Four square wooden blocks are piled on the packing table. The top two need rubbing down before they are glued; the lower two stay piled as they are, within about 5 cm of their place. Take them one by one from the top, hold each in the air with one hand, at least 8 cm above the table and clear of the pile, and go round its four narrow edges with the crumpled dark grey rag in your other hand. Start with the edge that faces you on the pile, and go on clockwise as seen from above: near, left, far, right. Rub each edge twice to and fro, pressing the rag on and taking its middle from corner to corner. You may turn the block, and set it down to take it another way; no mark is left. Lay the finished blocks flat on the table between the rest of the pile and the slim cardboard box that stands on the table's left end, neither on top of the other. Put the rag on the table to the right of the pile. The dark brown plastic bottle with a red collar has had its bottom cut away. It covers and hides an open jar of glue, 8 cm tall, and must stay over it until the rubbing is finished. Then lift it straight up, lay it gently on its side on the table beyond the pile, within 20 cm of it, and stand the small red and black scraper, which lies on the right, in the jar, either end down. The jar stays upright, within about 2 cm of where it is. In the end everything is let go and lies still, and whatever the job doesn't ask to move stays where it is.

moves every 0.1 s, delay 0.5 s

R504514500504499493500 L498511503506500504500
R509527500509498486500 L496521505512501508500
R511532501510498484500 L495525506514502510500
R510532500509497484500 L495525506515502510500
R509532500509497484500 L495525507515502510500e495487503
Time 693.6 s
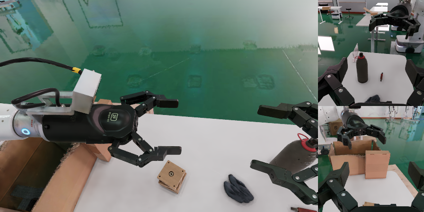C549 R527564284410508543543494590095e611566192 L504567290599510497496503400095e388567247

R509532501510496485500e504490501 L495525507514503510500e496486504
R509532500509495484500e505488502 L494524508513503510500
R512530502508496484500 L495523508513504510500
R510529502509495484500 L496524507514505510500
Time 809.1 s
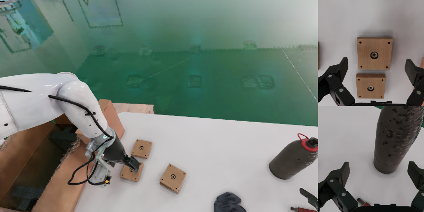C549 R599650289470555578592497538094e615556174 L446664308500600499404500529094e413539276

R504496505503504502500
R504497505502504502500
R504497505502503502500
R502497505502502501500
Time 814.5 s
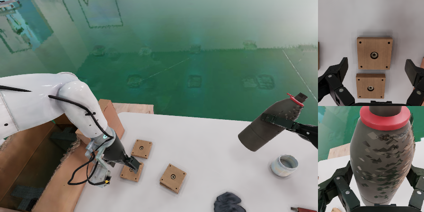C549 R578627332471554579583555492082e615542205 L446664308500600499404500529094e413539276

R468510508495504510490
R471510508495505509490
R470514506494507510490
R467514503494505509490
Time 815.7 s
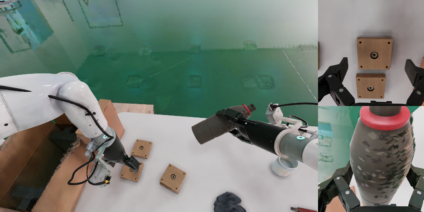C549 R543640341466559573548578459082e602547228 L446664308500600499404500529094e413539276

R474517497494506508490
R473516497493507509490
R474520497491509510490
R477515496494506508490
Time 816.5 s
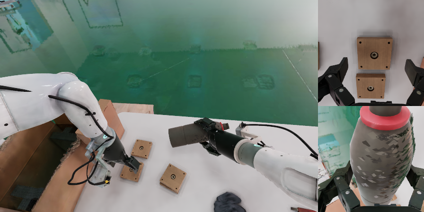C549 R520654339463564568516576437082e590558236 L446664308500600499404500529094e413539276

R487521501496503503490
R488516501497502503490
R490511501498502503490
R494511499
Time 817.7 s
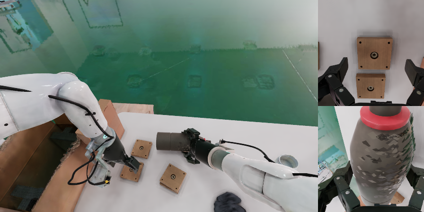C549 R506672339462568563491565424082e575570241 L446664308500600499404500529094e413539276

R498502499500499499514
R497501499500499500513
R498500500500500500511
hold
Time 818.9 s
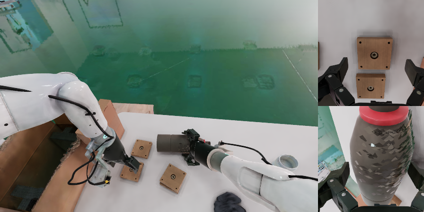C549 R506675338462568562492565424094e573571240 L446664308499600499404500529094e413539276

R509486488
R516479481
R520473477
R518477483501494495489
R515484491501488489489
R513487493500486488481
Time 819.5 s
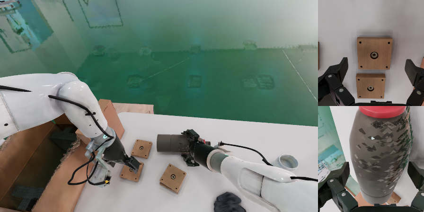C549 R505673336461568562492565424094e576570239 L446664308499600499404500529094e413539276

R511488491500486489487
R512489490501485489480
R514491489501485489486
R516492489501485489480
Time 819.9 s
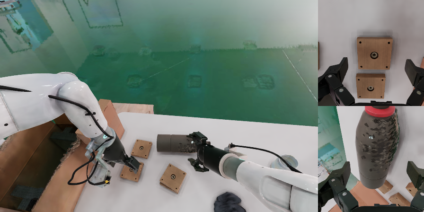C549 R512664328461570560501565424088e586563236 L446664308499600499404500529094e413539276

R516492489501485489487
R519493488501485489485
R521494488501484489491
R523495488501484489495
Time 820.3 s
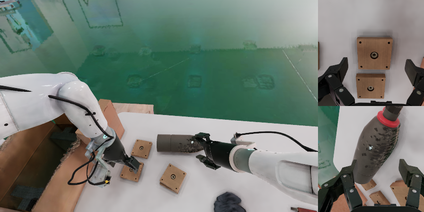C549 R518660325462576553528564428066e586544243 L446664308499600499404500529094e413539276

R523495488502484489500
R525496486502484489500
R526497485501484490500
R526498484501484490500
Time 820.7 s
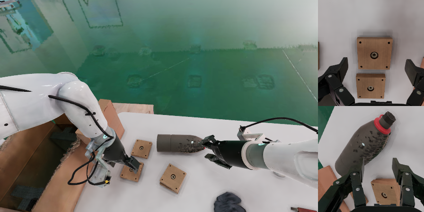C549 R525658320464581545553558438046e581529247 L446664308499600499404500529094e413539276

R527498485501484490500
R528498484501484490500
R530499484501484490500
R531500483501484491500e515495490
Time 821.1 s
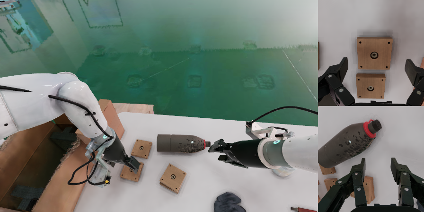C549 R535656314467586539574549455043e578520248 L446664308499600499404500529094e413539276

R532500483501484491500e518497488
R531500484501483491500
R529500484501484491500
R531501483501484491500
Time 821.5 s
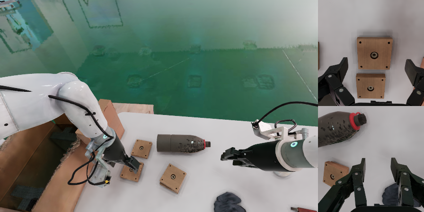C549 R546656308471590533589538476043e578516247 L446664308499600499404500529094e413539276

R530502481500484492500
R530503481499484492500e516501488
R530503482500484492500e517502488
R529503483500483492500
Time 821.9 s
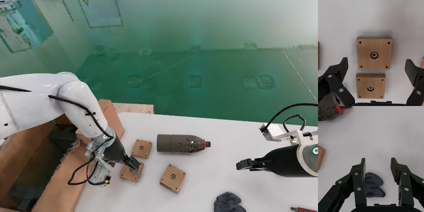C549 R558656301476593528597525500043e583514243 L446664308499600499404500529094e413539276

R527504481499484492500
R528504483499483492500
R527505482498483493500e514505489
R525505482498484493500e515507489
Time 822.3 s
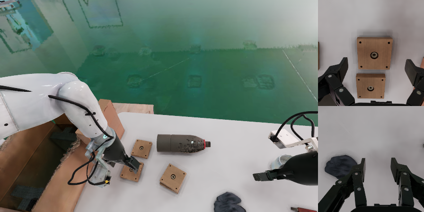C549 R570657294481595523596513524043e587514240 L446664308499600499404500529094e413539276

R524506483498483493500
R521507483498483494500
R520507484498483494500
R518507486497483494500
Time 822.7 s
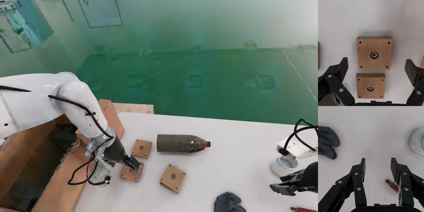C549 R580659287487597518588503548043e591514237 L446664308499600499404500529094e413539276

R517507487497483495500
R509504492498491497500e505507497
R508505493498492497500
R509506492497486496500
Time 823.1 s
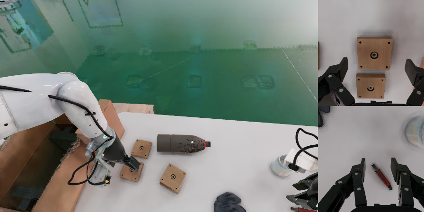C549 R589661281493599513572496569043e595516235 L446664308499600499404500529094e413539276

R508505492497490497500
R505505496498491498500
R505506496497490498500
R504506495497490497500
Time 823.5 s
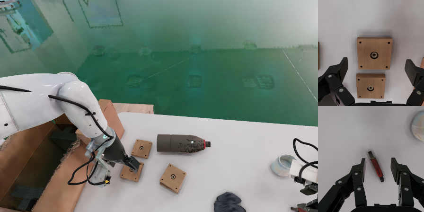C549 R595664277497600509557494582043e596519234 L446664308499600499404500529094e413539276

R502503498498493498500
R502504497498492498500
R503506497497489498500
R501507498496488498500
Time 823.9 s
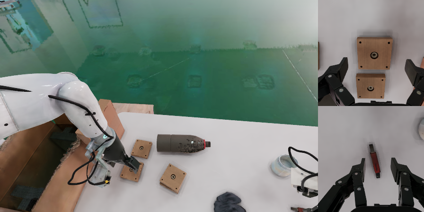C549 R598666274500600505542495591043e595521235 L446664308499600499404500529094e413539276

R501503499498494499500
Re502502499
hold
R500501497
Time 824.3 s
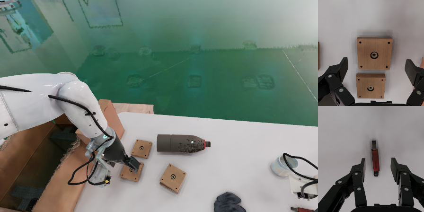C549 R599668273503600502529497596043e594523237 L446664308499600499404500529094e413539276

R500501496
R501500497
R501500499
hold
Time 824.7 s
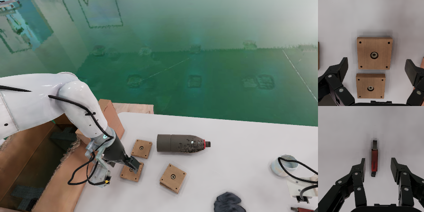C549 R599669274504600500521499598043e592526239 L446664308499600499404500529094e413539276

hold
R499515498
R497530497500499499500
R496521498
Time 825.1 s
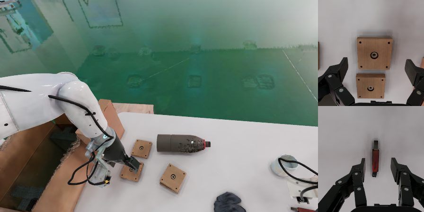C549 R599669273504600500521499598043e593526239 L446664308499600499404500529094e413539276

R499513502
R501515503
R499514501
R498508503
R499503504500500501460
R498501503500500501460
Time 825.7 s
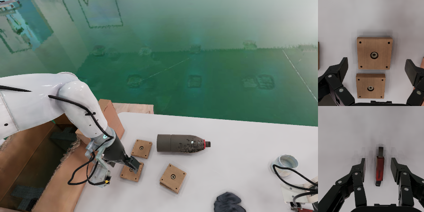C549 R598677272504600500521499598043e592532240 L446664308499600499404500529094e413539276

R498500502500500500469
R498500501500499500487
R498500500500499500487
R499500500500499500487
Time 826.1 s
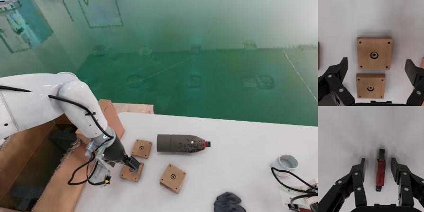C549 R599682272505600499521500598037e591536240 L446664308499600499404500529094e413539276

R499490500
R500480500
R504474505506506501490
R506473505512511503490
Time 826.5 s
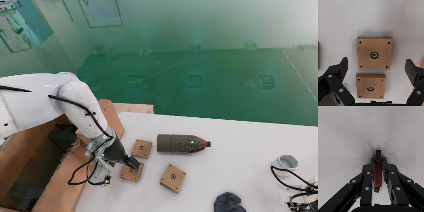C549 R599682272504600499521500598013e591536240 L446664308499600499404500529094e413539276

R510472510514512505490e532472462
R512471515514512506490e531481459
R514470520514512506490
R514470521513512507490
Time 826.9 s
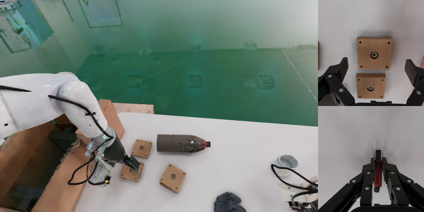C549 R597677273503600501522498598013e593531239 L446664308499600499404500529094e413539276

R514471522513513508490
R512472523513513509490
R510474522512512509490
R510476522512512510490
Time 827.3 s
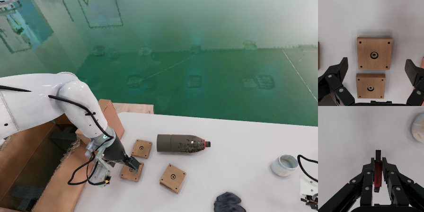C549 R601665277498598519539483591013e604521225 L446664308499600499404500529094e413539276

R507479521512511511490e513518464
R505483516511512511490
R501486514511512511490
R499487514512511511490
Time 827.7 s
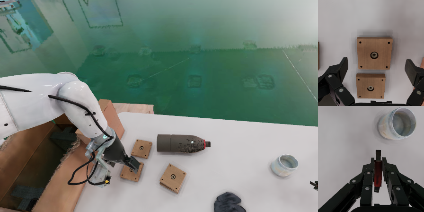C549 R606654285491592537556474578013e613521209 L446664308499600499404500529094e413539276

R496490512512511512490
R496491511511511512490
R494494509511511512490
R494495509512511512490
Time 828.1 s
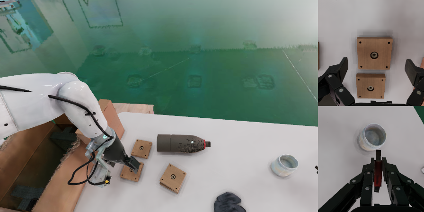C549 R608646294485583554572472563013e617527195 L446664308499600499404500529094e413539276

R494497507511511513490
R495497508511511513490
R496499509512511513490
R493500511513511514490
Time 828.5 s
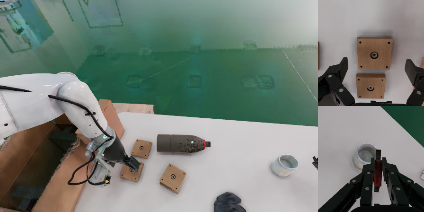C549 R605642299481570569584475548013e619537184 L446664308499600499404500529094e413539276

R494500511512510513490
R496499510511508511490
R498499509508505508490
R498499508506504506490
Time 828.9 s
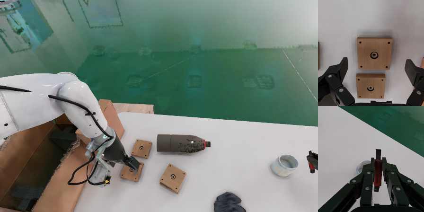C549 R602640303481553583593481533013e617550176 L446664308499600499404500529094e413539276

R500497508507504504490
R499499507507503504490
R499499508506503505490
R499498508505503504490
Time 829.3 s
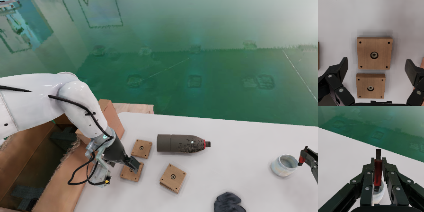C549 R600640307485536592598492519013e611566172 L446664308499600499404500529094e413539276

R499498504503502502490
hold
hold
hold
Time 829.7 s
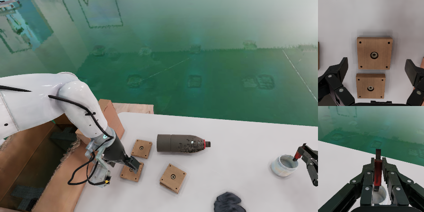C549 R600639310487526596599497514013e607574173 L446664308499600499404500529094e413539276

hold
hold
hold
hold
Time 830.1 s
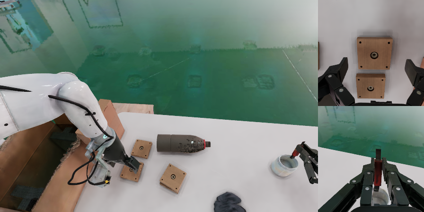C549 R600639311489523597599500512013e604578174 L446664308499600499404500529094e413539276

R500515501
R500530502
R497529502
R496525505
R498529507
R495523504
R494511503
R499504502e490507514
R498502501e493504509
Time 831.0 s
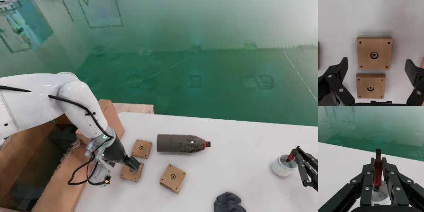C549 R601649312489523597599500511013e599585180 L446664308499600499404500529094e413539276

R499500501501499500518e496503507
R501500501500500500518e496502506
R497500502500499500514e501499500
R500499500e500500501
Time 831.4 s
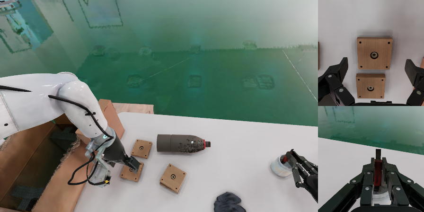C549 R600657313489523597599500511013e592591189 L446664308499600499404500529094e413539276

hold
hold
hold
R502495486
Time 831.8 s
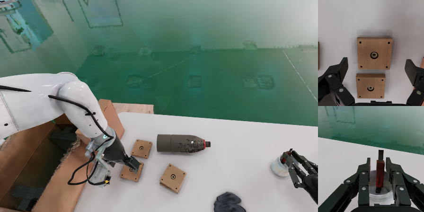C549 R599657313488522597599500512027e590592191 L446664308499600499404500529094e413539276

R503490476
R508493478
R507480479
R504465475
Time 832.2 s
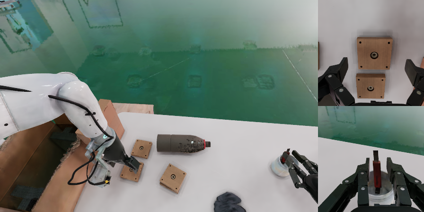C549 R600657313488522597599499512029e591592190 L446664308499600499404500529094e413539276

R508476483
R505493495
hold
hold
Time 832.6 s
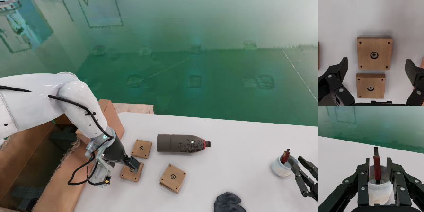C549 R600653306488522597599500513029e596588180 L446664308499600499404500529094e413539276

R502499500
R502499500
hold
hold
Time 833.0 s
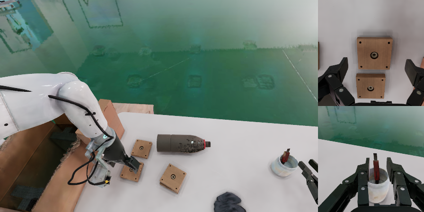C549 R601646300488522597599500512029e601581171 L446664308499600499404500529094e413539276

hold
hold
hold
hold
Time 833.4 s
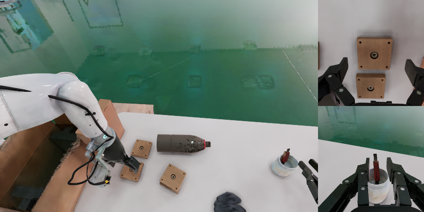C549 R601646300488522597599500512029e601581171 L446664308499600499404500529094e413539276

hold
hold
hold
hold
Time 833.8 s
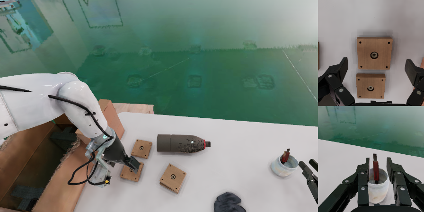C549 R601646300488522597599500512029e601581170 L446664308499600499404500529094e413539276

hold
hold
hold
hold
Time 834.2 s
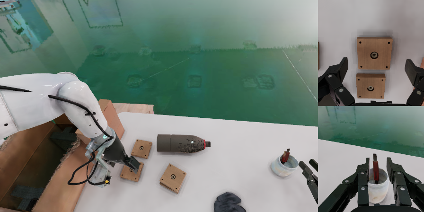C549 R601646300488522597599500512029e601581170 L446664308499600499404500529094e413539276

done
